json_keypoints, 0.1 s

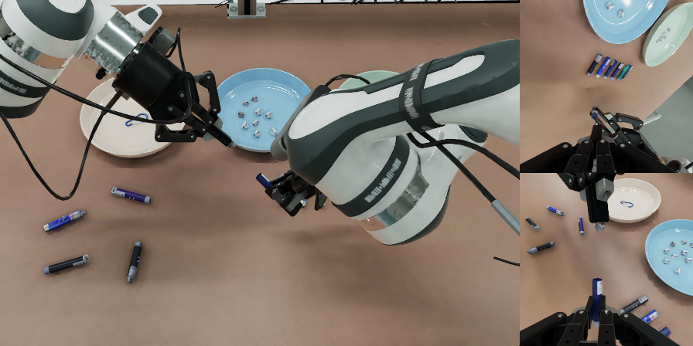R 457 -40 110, 25 54 -80, 87 -49 -6, 12. L 508 40 175, -31 -73 -60, 53 -66 53, 3. Camera -8 -2 854, 55 -1 -83, -1 -100 1
{"right": {"points": [427.1, -104.8, 206.3, 443.1, -32.0, 111.0, 470.7, -47.6, 109.0]}, "left": {"points": [545.2, 128.0, 247.2, 514.1, 32.4, 180.7, 502.1, 47.4, 168.7]}}

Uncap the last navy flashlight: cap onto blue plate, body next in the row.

{"right": {"points": [443.6, -98.7, 207.0, 464.7, -31.3, 109.5, 479.7, -44.0, 105.9]}, "left": {"points": [575.1, 123.1, 247.9, 546.5, 30.8, 176.1, 539.8, 44.8, 163.6]}}
